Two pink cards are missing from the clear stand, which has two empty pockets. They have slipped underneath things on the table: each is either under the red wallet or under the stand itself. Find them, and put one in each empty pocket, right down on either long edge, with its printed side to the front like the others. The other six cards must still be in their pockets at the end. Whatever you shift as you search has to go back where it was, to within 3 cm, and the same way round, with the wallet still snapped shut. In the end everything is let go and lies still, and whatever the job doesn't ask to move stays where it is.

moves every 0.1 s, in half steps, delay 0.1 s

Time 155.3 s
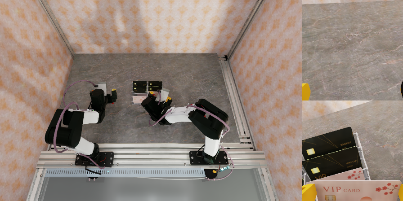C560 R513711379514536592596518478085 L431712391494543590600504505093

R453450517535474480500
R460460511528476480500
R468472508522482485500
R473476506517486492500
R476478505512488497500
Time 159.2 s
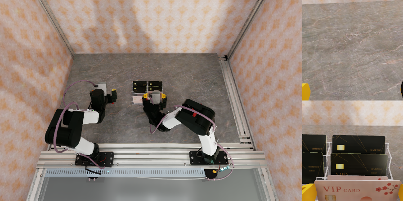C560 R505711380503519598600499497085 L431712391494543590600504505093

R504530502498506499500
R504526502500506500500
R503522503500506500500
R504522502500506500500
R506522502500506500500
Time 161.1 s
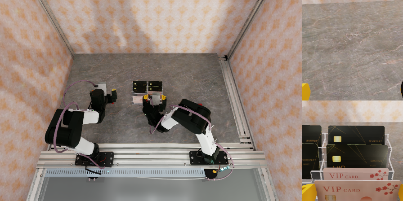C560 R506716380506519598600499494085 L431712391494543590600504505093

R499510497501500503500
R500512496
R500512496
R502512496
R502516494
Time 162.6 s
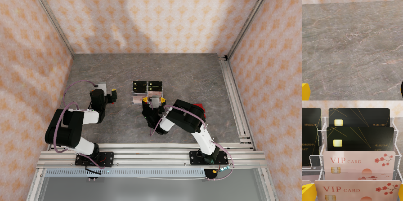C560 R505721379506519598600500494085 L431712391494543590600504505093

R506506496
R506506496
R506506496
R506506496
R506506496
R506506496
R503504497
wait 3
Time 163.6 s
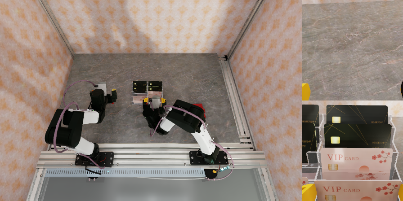C560 R506722379506519598600499494085 L431712391494543590600504505093

R500500500500500500514
R500500500500500500508
R500500500500500500506
hold
hold
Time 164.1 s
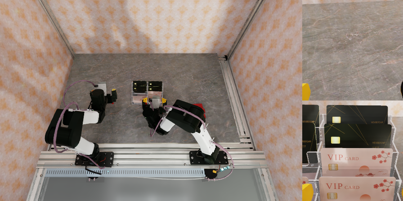C560 R506722379506519598600499494092 L431712391494543590600504505093

hold
R502500496
R503498493499502497500
R505500483495502491500
R506500476494502489500
R506504461486502483500
R502502451480502480500
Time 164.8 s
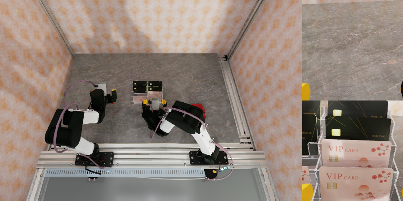C560 R506724376507521597600494494092 L431712391494543590600504505093

R490492441476502485500
R481488437472504490500
R485486459478506495500
R481486472480506502500
R485488480482508505500
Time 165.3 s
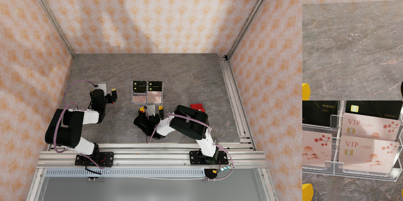C560 R501726365507534594599487498092 L431712391494543590600504505093

R477486482483506508500
R467482486487504514500
R472486490487502514500
R477488497490502513500
R478488499491502511500
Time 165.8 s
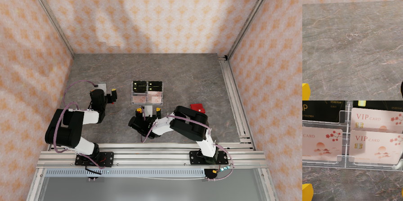C560 R496725363507540591600492495092 L431712391494543590600504505093

R483490499492500508500
R481490503494500508500
R484494506495500507500
R484492511495500507500
R488496512
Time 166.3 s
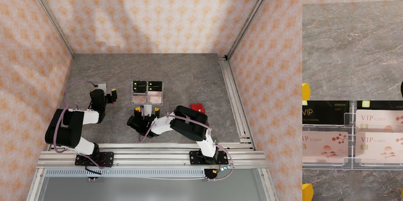C560 R494724363506541591600498495092 L431712391494543590600504505093

R493498512
R493500510
R494498508
R492498508
R494496508
R494496508
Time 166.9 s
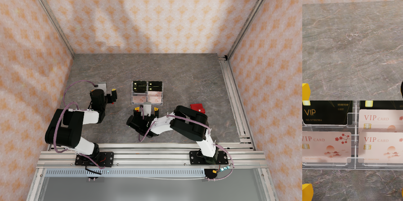C560 R493724363505542591600499495092 L431712391494543590600504505093

R497498507
R499498506
R502502501
hold
R503502499
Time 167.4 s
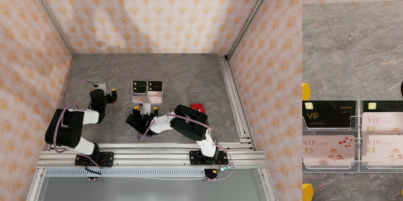C560 R492724364504543590600500495092 L431712391494543590600504505093

hold
hold
hold
R498500504502500501495
R496500509503500503495
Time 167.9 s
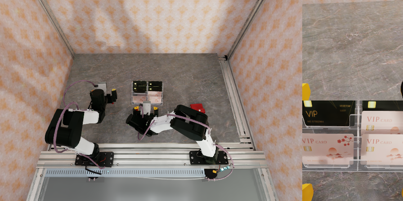C560 R492724364505543590600499495091 L431712391494543590600504505093

R497504518503500503493
R494504528502500505493
R494506534502498505493
R492506538503498503493
R491504535503496503493
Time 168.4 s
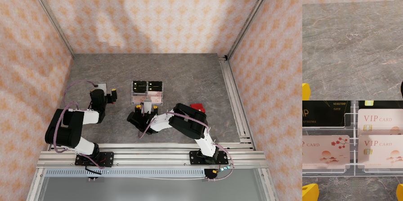C560 R494726368506544590600499493079 L431712391494543590600504505093

R490504533504496502493
R489498521505494504493
R488498519505494504493
R487498516503494503493
R491500516504496502493
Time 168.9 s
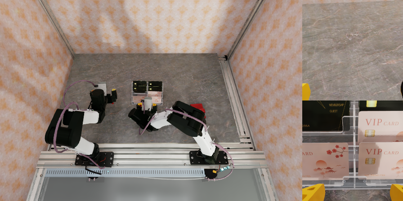C560 R494728372506544590600500494066 L431712391494543590600504505093

R493502517503496499493
R492500518504498502493
R488496517
R492496514
R491496511504496502500
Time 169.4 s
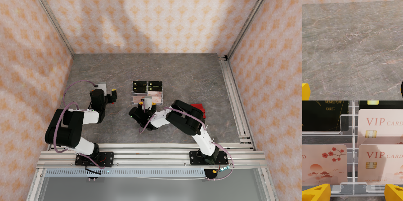C560 R495730375507544589600499493056 L431712391494543590600504505093

R492496508
R493496506
R491494505
R491494505
R493494506
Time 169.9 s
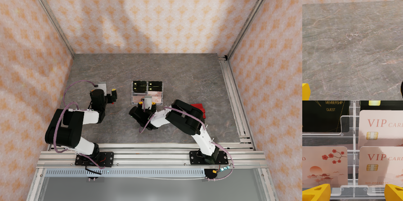C560 R494730375506544590600498494055 L431712391494543590600504505093

R494496504
R497498503
hold
hold
hold
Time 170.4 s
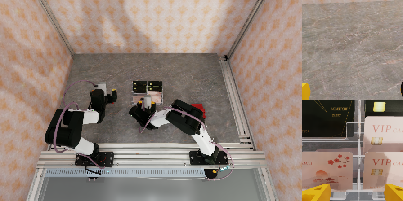C560 R493729376505543590600500495055 L431712391494543590600504505093

R503504497
R503502497
R503504497
R503502497
R503504497
R503502497
R503504497499500497491
R503504499498500499491
R503504499498500499482
R503502499498500499482
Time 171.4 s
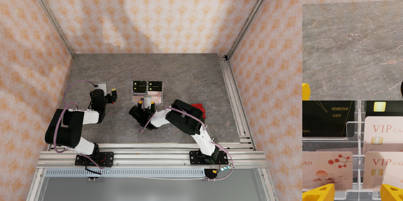C560 R493729376504543590600500495044 L431712391494543590600504505093

R503502499501502498482
R503502499500502500482
R503502499500502500482
R503502499501500498491
R503500499499500497491
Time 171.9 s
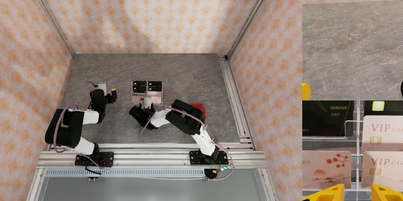C560 R493729376504543590600500495027 L431712391494543590600504505093

R503498499499500497491
R503492497
R503488497
R504480502
R501470507
R499464522498500499490
R496456535499498502490
R495454557
R495456572501496503490
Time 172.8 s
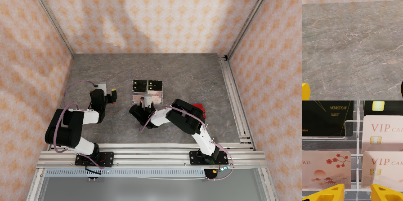C560 R494729378505544590600499495027 L431712391494543590600504505093

R491456586503496503490
R485460594505494504490
R481464599507494503490
R479466598507494503490
R480466596507494503490
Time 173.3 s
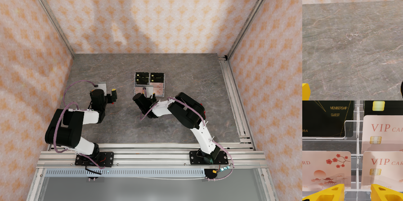C560 R497728394507547588600498493027 L431712391494543590600504505093

R480468587509494504490
R480468566509494504490
R481470555509494504490
R480472550509494504490
R480472546509496504490
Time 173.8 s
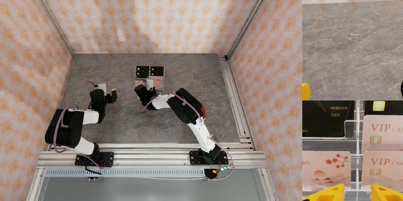C560 R497728406507547588600498494027 L431712391494543590600504505093

R484476541510496502490
R486480533510496502490
R486480527509496504490
R486486522507496503490
R487490520507496503490
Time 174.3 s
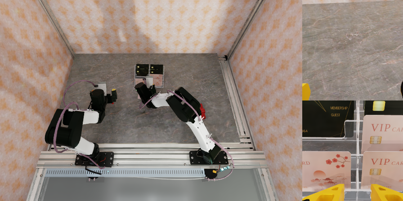C560 R497729410506546589600499493027 L431712391494543590600504505093

R488492519508496501490
R488496517506496501490
R489500515
R490502513
R491504511
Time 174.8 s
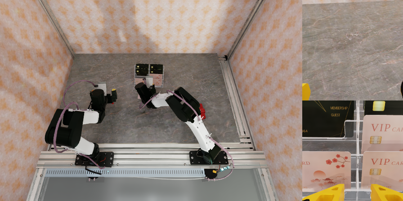C560 R496729411506544590600499494027 L431712391494543590600504505093

R491504511
R492504509
R492504509
R492504509
R492504509
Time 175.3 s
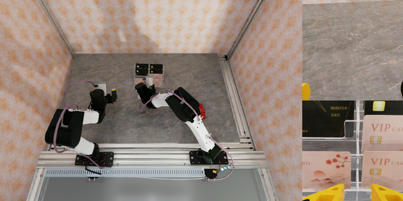C560 R496729411506543590600499494027 L431712391494543590600504505093

R494504508
R496504505
R497504501
R497504501
R498504499
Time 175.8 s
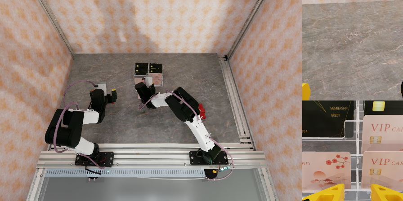C560 R496729412505542591600499494027 L431712391494543590600504505093

R498504499
R498504499
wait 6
R501504498498500499540
R501504498498500499540
R501498498498502499540
R499490497501502498528
R499492497501500498521
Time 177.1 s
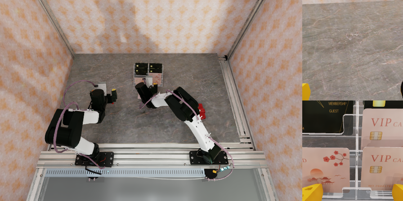C560 R496731412505543590600499495078 L431712391494543590600504505093

R501492498501502498507
R501492498
R503492499
R504492502
R504492502
R502492501
R504492500
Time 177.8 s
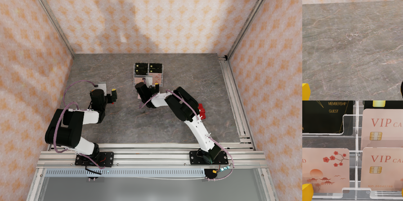C560 R496730413505544590600499495092 L431712391494543590600504505093

R504494500
R503492497 L502512494491500500500
R503490493 L505524489484498502500
R505486483 L516534483471498503500
R506482472 L528536481463498504500
R516480453496498500500 L541530481457498503500
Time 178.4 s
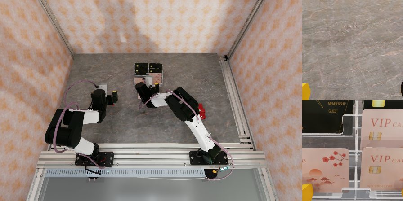C560 R496730412506544590600498494092 L433716389494552585600505503093

R524476440493496501500 L548530475451498503500
R532464436492494508500 L556528472446498503500
R537456435491492511500 L558530471443496501500
R522458453494492515500 L538532468451494503500
R525458458494492519500 L530542465450494505500
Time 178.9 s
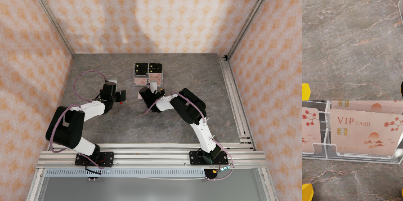C560 R505731399508552585600491497092 L446716389499568573600504498093

R535462460491492520500 L527544462451494507500
R548468453488492517500 L540536469452496505500
R551466457488494517500 L545528472455496504500
R553468458488494517500 L541526470455496504500
R555472454488494517500 L543528466453498504500
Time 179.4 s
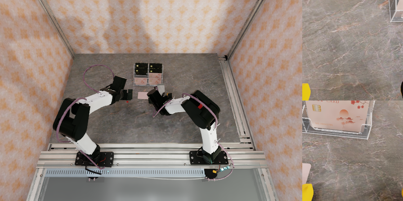C560 R516729389504561579600492501092 L456719388498582557600504497093

R534476467491494516500 L528528464460498502500
R533476469491494516500 L529528463458498501500
R537478466490492513500 L533528460455498502500
R554480451486492512500 L546524465453500504500
R538478467491492511500 L536522463460500502500
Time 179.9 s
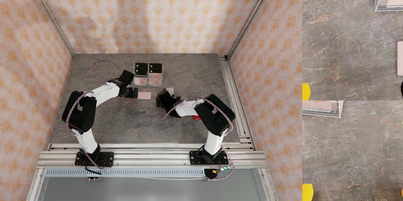C560 R530728379502570571600495502092 L465720389499592540600503496093

R535480465491490511500 L531524459459498504500
R537484459490488509500 L530524456455498504500
R554488447486488507500 L541524461452498505500
R536486461491488507500 L531522459458500506500
R534486462490488509500 L528522455458500506500
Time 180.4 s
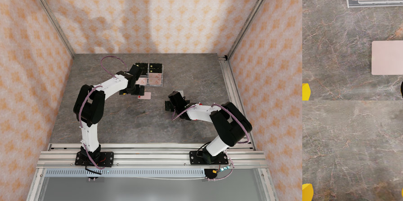C560 R541726371501576564600497503092 L474721390500596527600501495093

R538490458488486508500 L529522454456498507500
R554490445483486508500 L537522464454498506500
R535490459490488509500 L526522459460498507500
R532490457490486509500 L519526456462498507500
R536492452488484508500 L516526457464498508500
